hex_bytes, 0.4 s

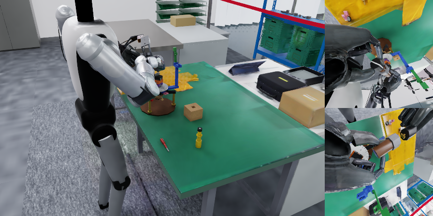R -67 523 1397, -41 57 71, 87 2 49, 28, tips 70 133 65, 40 134 144, 26 99 68, 2 107 72, -20 113 68. L -120 521 1486, 64 -13 -76, -61 -68 -40, 29, tips 50 -125 90, 6 -131 147, -8 -97 68, -29 -99 69, -49 -97 67. Camera 768, 0 51 86, 100 0 0

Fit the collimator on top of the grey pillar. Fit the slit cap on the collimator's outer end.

80E7FD80D7E17E180EFFF800800800800800800800800800800800800800800800800800800800800800FFF800800800800800800800800800800800800800800800
